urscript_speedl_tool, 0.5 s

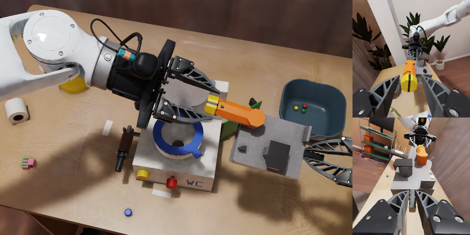R 224 569 264, -83 38 40, 27 -35 90, 12. L 49 507 328, 93 27 -23, -30 25 -92, 46. Camera 809, 0 86 51, 100 0 0

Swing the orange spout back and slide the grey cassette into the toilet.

speedl(in_tool([0.029, 0.005, -0.013, 0.09, -0.47, -0.06]), a=5) # right
rq_move(255) # right
speedl(in_tool([-0.037, -0.007, 0.044, 0.27, -1.26, 0.03]), a=5) # left
rq_move(51) # left
